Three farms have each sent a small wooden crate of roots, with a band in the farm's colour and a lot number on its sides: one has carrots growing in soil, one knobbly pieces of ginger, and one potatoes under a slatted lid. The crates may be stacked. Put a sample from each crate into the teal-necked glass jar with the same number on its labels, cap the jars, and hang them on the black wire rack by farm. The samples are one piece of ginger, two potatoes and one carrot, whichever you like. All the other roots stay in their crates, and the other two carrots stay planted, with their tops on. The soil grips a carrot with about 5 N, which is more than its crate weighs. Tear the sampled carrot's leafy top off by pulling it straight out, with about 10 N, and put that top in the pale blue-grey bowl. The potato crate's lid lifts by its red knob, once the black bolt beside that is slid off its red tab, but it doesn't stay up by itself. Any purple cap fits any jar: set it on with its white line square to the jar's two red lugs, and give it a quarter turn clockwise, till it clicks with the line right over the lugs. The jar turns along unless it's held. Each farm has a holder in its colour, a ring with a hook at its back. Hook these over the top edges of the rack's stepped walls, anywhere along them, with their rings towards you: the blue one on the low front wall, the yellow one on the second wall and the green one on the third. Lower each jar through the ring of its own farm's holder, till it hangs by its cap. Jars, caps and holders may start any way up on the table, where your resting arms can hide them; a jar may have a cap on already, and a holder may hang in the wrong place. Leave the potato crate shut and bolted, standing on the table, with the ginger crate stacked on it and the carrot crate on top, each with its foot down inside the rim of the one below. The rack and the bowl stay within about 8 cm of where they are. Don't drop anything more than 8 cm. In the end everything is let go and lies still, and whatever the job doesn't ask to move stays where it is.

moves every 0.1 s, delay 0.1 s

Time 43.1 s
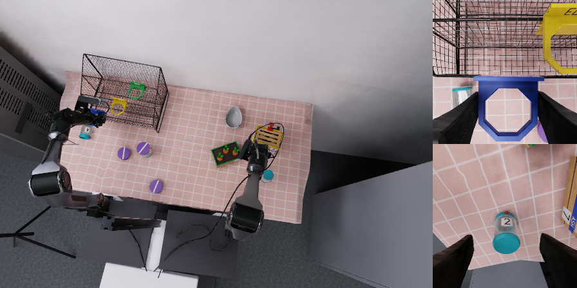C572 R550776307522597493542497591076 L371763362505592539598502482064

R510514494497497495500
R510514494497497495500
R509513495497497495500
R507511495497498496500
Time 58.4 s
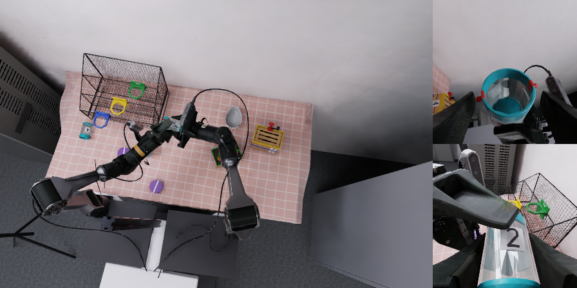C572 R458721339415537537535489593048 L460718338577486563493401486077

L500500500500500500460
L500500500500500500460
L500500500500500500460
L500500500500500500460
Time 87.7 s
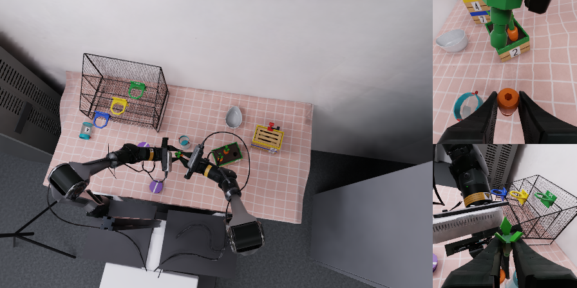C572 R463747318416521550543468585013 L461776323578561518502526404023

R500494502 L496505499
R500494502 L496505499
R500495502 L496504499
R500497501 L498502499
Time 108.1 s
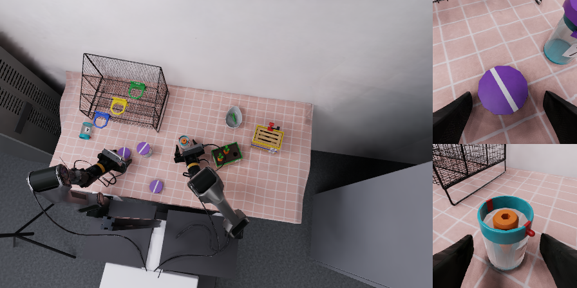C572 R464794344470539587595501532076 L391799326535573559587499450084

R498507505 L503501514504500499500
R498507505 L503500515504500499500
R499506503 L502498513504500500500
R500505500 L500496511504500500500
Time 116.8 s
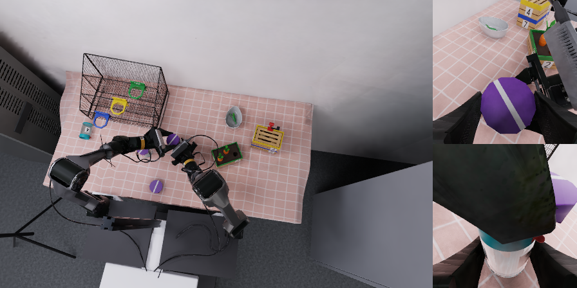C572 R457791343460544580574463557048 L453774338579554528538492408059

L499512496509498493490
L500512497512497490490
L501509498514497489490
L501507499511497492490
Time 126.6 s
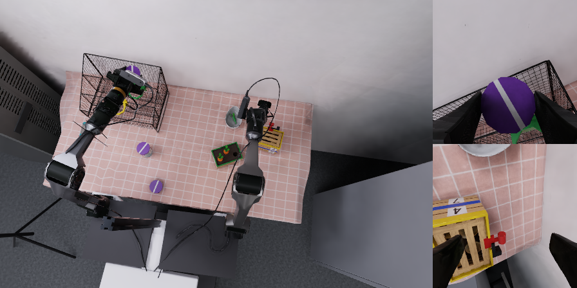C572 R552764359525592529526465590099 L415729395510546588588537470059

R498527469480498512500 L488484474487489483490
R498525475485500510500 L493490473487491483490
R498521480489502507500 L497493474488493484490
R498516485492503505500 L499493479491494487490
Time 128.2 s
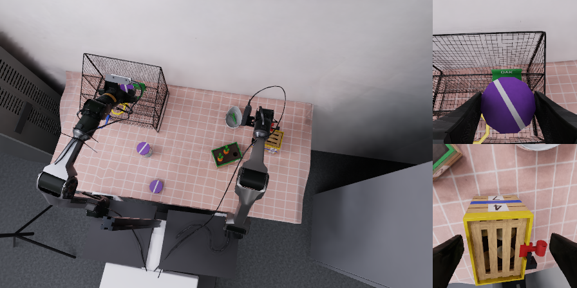C572 R552773351514598511527486595099 L412731379511570571598504481059

L500491497502499497490
L500491497502499497490
L500492498502499497490
L500495499
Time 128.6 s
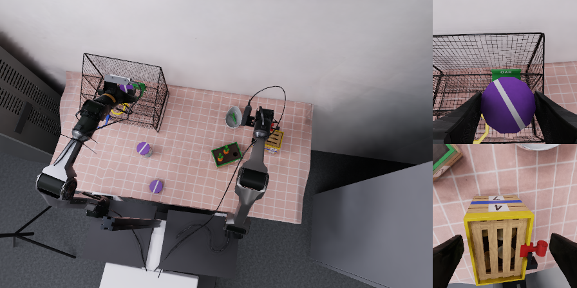C572 R552773350514598511527486595099 L412729378512569572598503482059

L500497501
hold
hold
hold
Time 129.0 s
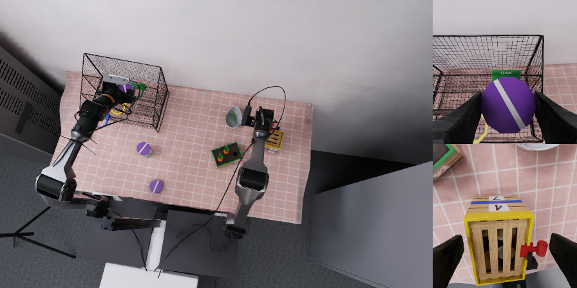C572 R552773350514598511527486595099 L412729378512568572598502482059

hold
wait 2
R501503499499501500500 L501500503
R502506498 L501500505
R502508498497501500500 L501501507
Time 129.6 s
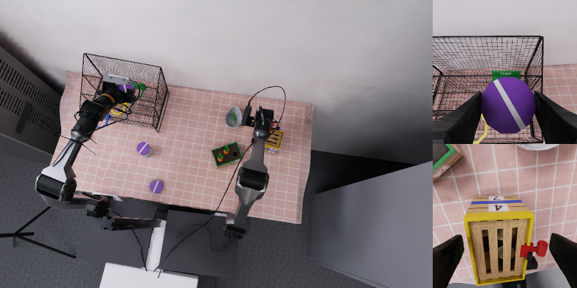C572 R552774350514599510527487595099 L412728379512568573598501482059

R503509497497501500500 L502501510501500500490
R504509497497501500500 L503502511
R504508498497501500500 L503502511502500501490
R505509497497500500500 L503502510
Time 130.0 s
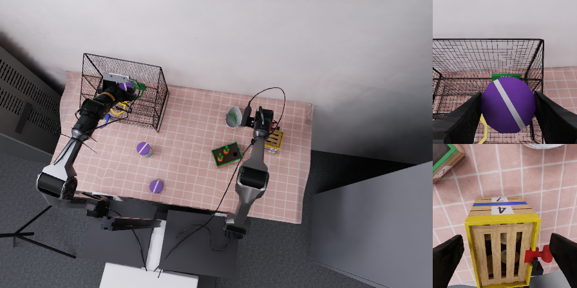C572 R552776350513599507528489595099 L412729381512567573598501483059

R505509498497500500500 L503502510502500500490
R505508498497500500500 L502502511503501501490
R505509498 L502501511503501501490
R506509499498501500500 L502502511
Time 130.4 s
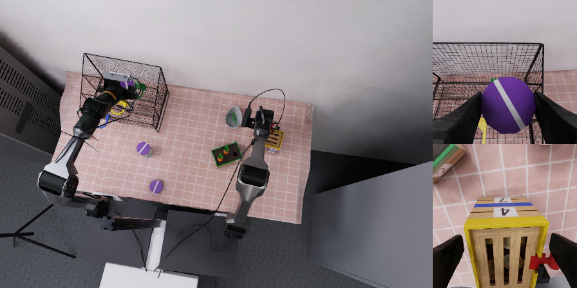C572 R552779349512599504528493596099 L413729383513565575599500483059

R506508499498501500500 L501503510502500501490
R505509499 L501503510504501501490
R505509500498500500500 L501503509505501500490
R504509501 L501505508506501500490
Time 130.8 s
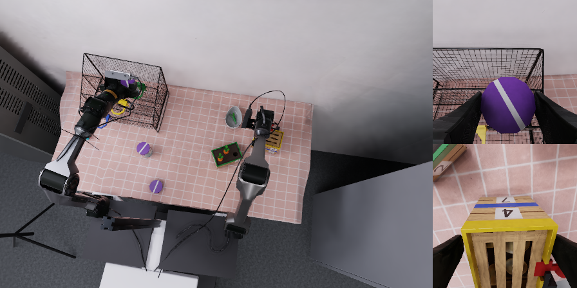C572 R553782348512599501529495596099 L414728386514562578598500482059

R505509501498500500500 L501508507506500501490
R505508502 L501507506505500501490
R505507502499500499500 L501507504504500501490
R505506502 L501508502
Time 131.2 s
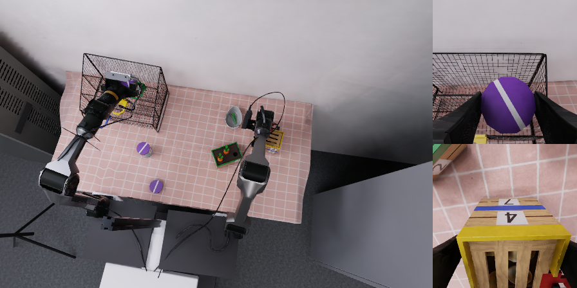C572 R553786347511599498530499596099 L413731388513557581599500483059

R505505503500500499500 L501510501
R505504503 L501509501
R505502503 L502507500
R505500504 L502506500
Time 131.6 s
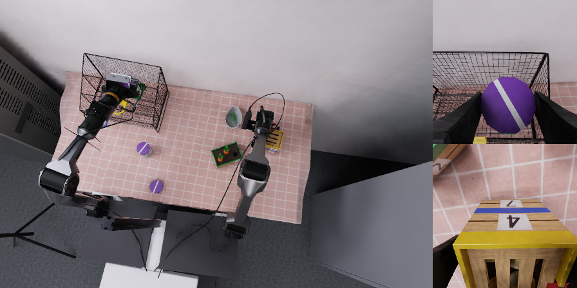C572 R553787347510599497530500596099 L413733388513556582599500484059

R505500503 L501505497
R505500504 L502504494
R505499504 L502504493
R505499503 L502503495
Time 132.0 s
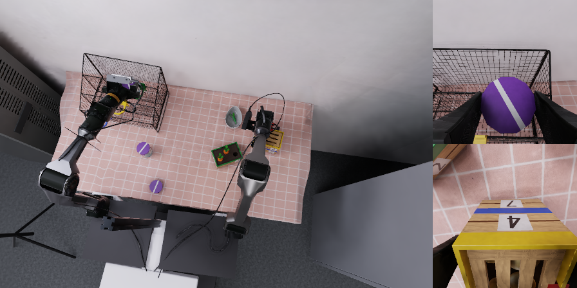C572 R553787347510599497530500595099 L413734387513557581599500484059

R504499503 L502504497
R502499502 L503507499
L503509499
L503506500
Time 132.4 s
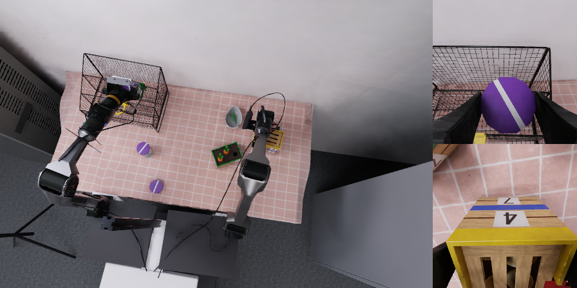C572 R554787348511599497530499596099 L413735387513556582599500484059

L503507502497502502490
L502508503495502503490
L502510505493502504490
L501512506492501504490
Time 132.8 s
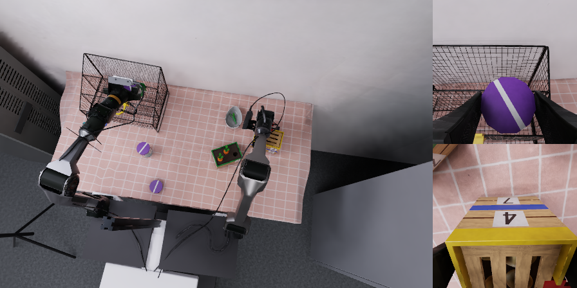C572 R554787348511599497530499596099 L414736387514559580598500482059

L500512506492500503490
L500512505493500503490
L500512504494501503490
L500513503495501503490
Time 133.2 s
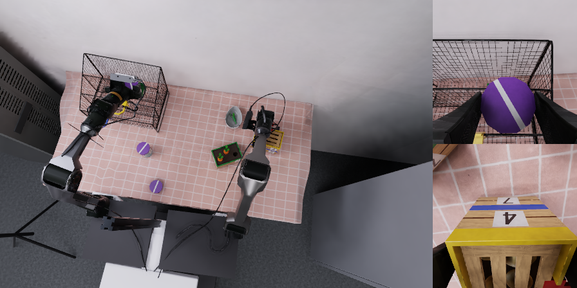C572 R554787348511599497530499596099 L414739389513564575598501483059

L500513503495501503490
L500512502495501503490
L500512502496501502490
L500512501497501502490
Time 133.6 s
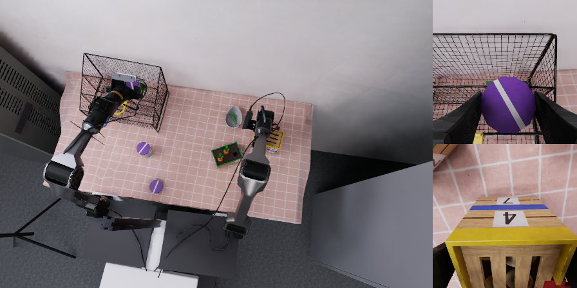C572 R554787348511599497530499596099 L414742389513567573598501482059

L500513501
L501514501
L501516501
L501517501
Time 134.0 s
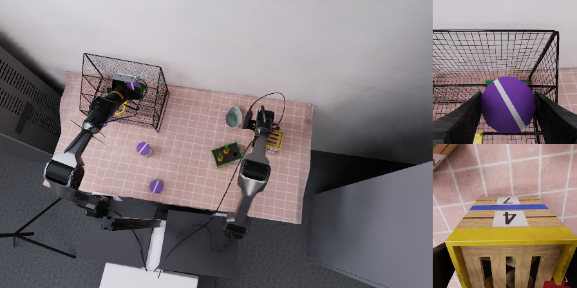C572 R554787348511599497530499596099 L414744389513567573598501482059

L501517501
L501517501
L501517501
L500516500
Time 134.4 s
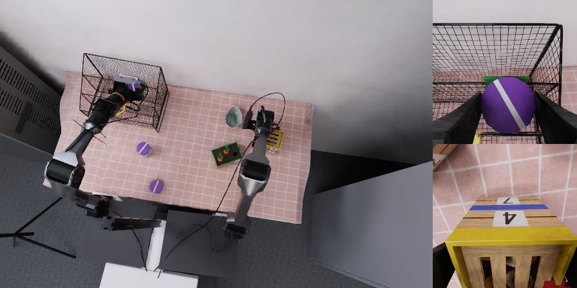C572 R554787348511599497530499596099 L414747389513568573598501482059

L500513500
L500510500
L501508500
L501507500
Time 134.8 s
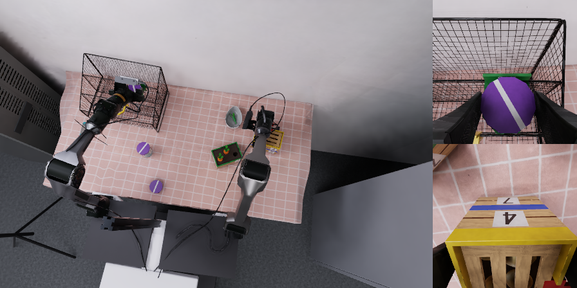C572 R554787348511599497530499596099 L414748389513567573598501482059

L500507500
L500507500
L500505500
hold
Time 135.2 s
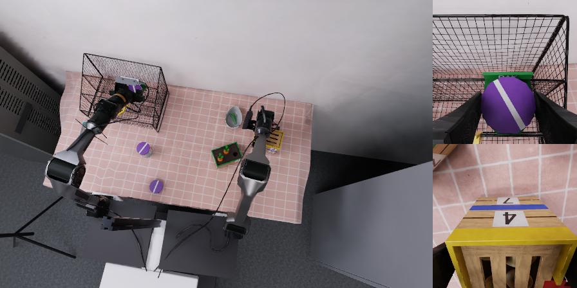C572 R554787348511599497530499596099 L414749390512568572598502482059

hold
hold
hold
R500500500499500500460 L500501500500500500518
R500500500499500500460 L500501500500500500518
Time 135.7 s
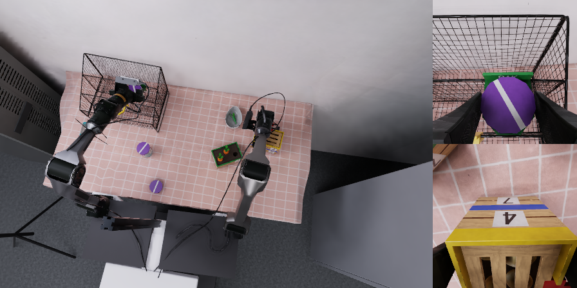C572 R554787348511599498530499596085 L414749390512568572598502482060

R500500499499500500460 L500501500500500500515
R501501500500500500460 L500502499
R501501500500500500460 L499502499
R500500500500500500460
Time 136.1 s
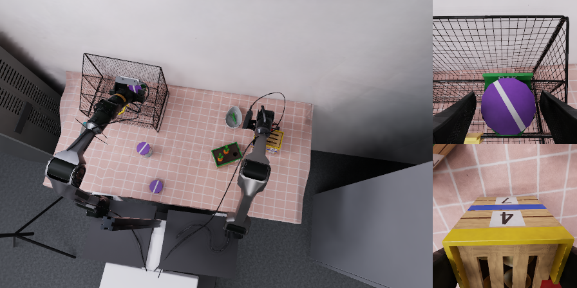C572 R554787348511599498530499595084 L414749390512568572598502482075

hold
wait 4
R498486500502496500490 L497488487
R497471500504493499490 L494476475
R489464500506489499490 L479474479502497502500
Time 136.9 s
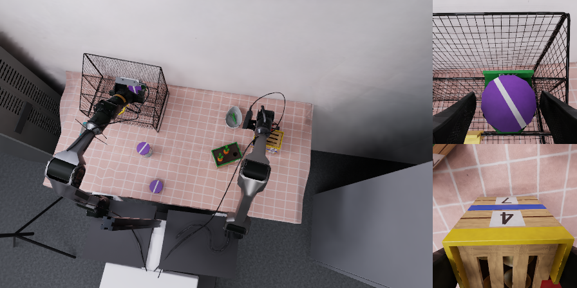C572 R554784348512599500526496597084 L412747386512568572598502482075

R482462499507486499490 L467475489504495504500
R477466498506484499490 L459483498504494505500
R481478497503489500490 L466490501503495505500
R475481498503489501490 L466493502503495505500
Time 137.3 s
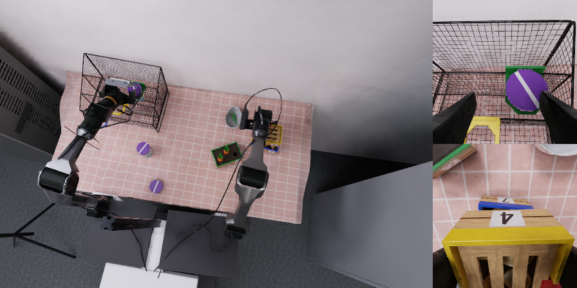C572 R549775349514599508512491599084 L403743385505566575599505488075

R467481497503488501490 L463494503504495506500
R460478496504486502490 L458493505505494507500
R468482497503490502490 L468492504505496505500
R467484498503490502490 L469493504505496505500
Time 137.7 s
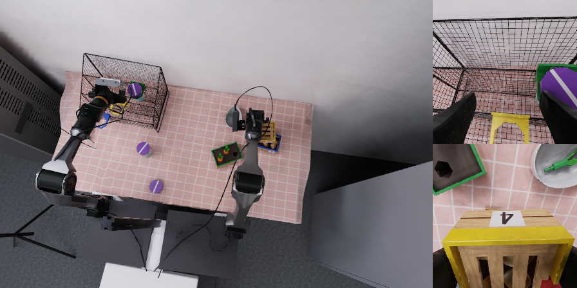C572 R539770349511599513499487599084 L391744386497565576599512494075

R464485497503489501490 L465494503506496506500
R458484496503487501490 L459495503506495507500
R467486497503489501490 L468494502505496505500
R467489497502489500490 L468495501505496505500
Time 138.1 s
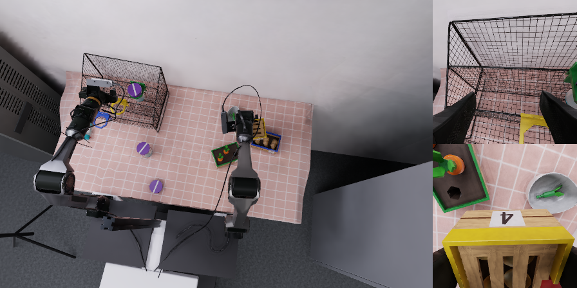C572 R527766349509598517486485598084 L379745388488561578598519500075

R465491496502487500490 L464496500505496505500
R460492495501485499490 L458498500505495506500
R471492496501489499490 L469496500504496505500
R471495494500490499490 L471498498504497505500
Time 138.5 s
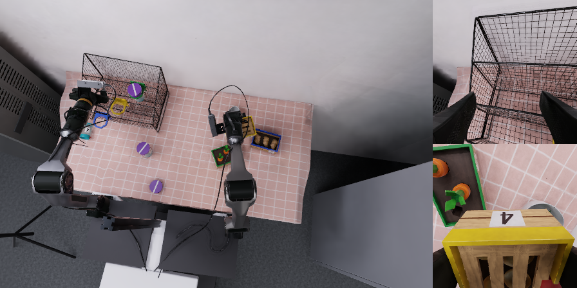C572 R516766348507598518473484595084 L368746388481558579597524505075

R468498493500489499490 L467502496504497505500
R462499492499487498490 L461505495504497506500
R470499493499489499490 L470501496503497505500
R470502493498491499490 L472503494503498504500
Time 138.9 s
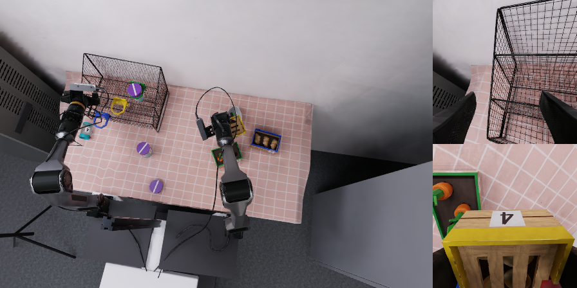C572 R504766346506598519461485591084 L357749386476555580595529509075

R469506493497491498490 L470506492502499504500
R463510492496490498490 L464511490502499505500
R470507494497493498490 L472507492501499505500
R472509497497493498490 L475510490501500504500
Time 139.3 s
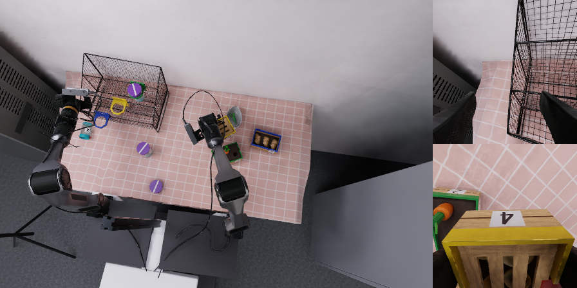C572 R493769344505599515451489586084 L347752383472553580594533511075

R471513499497493498490 L475515487500501503500
R466517500497491498490 L472521483499501503500
R474513499497493498490 L478516487
R475514500498492499490 L483519485498502500500
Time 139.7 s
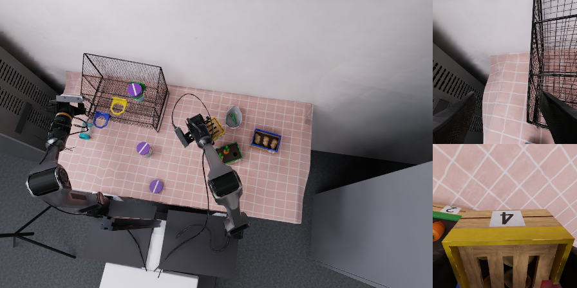C572 R483775343506599512443494582084 L339758378470553580593536510075

R476517501498491498490 L484523481498502498500
R474522502497489498490 L483529477497503497500
R480516501498491499490 L487522483498502498500
R485516501500491500490 L492522481498503496500
